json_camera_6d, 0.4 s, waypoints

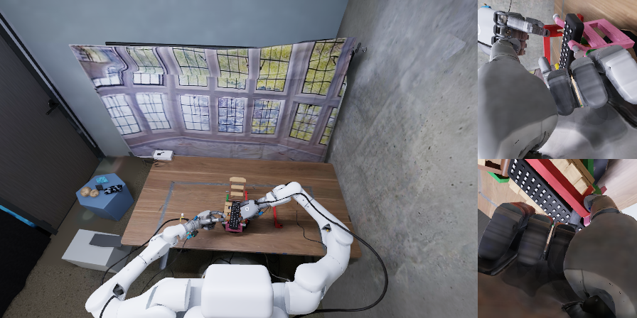R 42 343 1167, -6 46 89, 100 6 4, 10, tips -48 -158 229, -46 -174 228, -23 -147 130, -4 -151 127, 16 -156 123. L -84 328 1121, 96 21 -16, 18 -6 98, 35, tips -70 144 224, -69 187 224, -30 149 127, -9 149 125, 11 154 120. Camera 1293, 1 -65 -76
{"right": {"position": [0.042, 0.343, 1.167], "rotation": [0.038, -0.886, 0.462, 0.998, 0.061, 0.035], "gripper": 0.010, "thumb": [-0.048, -0.158, 0.229], "index": [-0.046, -0.174, 0.228], "middle": [-0.023, -0.147, 0.130], "ring": [-0.004, -0.151, 0.127], "little": [0.016, -0.156, 0.123]}, "left": {"position": [-0.084, 0.328, 1.121], "rotation": [-0.195, 0.976, 0.097, 0.177, -0.062, 0.982], "gripper": 0.035, "thumb": [-0.070, 0.144, 0.224], "index": [-0.069, 0.187, 0.224], "middle": [-0.030, 0.149, 0.127], "ring": [-0.009, 0.149, 0.125], "little": [0.011, 0.154, 0.120]}}

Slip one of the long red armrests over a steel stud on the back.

{"right": {"position": [0.037, 0.326, 1.147], "rotation": [0.051, -0.852, 0.522, 0.998, 0.064, 0.007], "gripper": 0.000, "thumb": [-0.048, -0.158, 0.229], "index": [-0.046, -0.174, 0.228], "middle": [-0.023, -0.147, 0.130], "ring": [-0.004, -0.151, 0.127], "little": [0.016, -0.156, 0.123]}, "left": {"position": [-0.084, 0.328, 1.121], "rotation": [-0.195, 0.976, 0.096, 0.178, -0.061, 0.982], "gripper": 0.038, "thumb": [-0.070, 0.144, 0.224], "index": [-0.069, 0.187, 0.224], "middle": [-0.030, 0.149, 0.127], "ring": [-0.009, 0.149, 0.125], "little": [0.011, 0.154, 0.120]}}
